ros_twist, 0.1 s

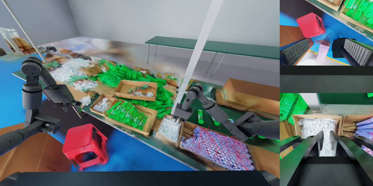R 463 -290 126, 16 -9 -98, -46 -89 0, 16. L 431 417 295, 2 -2 -100, -3 -100 2, 81. Base. Camera 56 0 774, 75 0 -66, -1 -100 -1

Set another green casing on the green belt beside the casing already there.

right_twist: {linear: {x: 0.071, y: 0.250, z: 0.003}, angular: {x: 0.01, y: 0.04, z: -0.04}}
right_gripper: {position: 0.018}
left_twist: {linear: {x: 0.000, y: 0.000, z: 0.000}, angular: {x: 0.00, y: 0.00, z: 0.00}}
left_gripper: {position: 0.081}
cmd_vel: {linear: {x: 0.000, y: 0.000}, angular: {z: 0.00}}
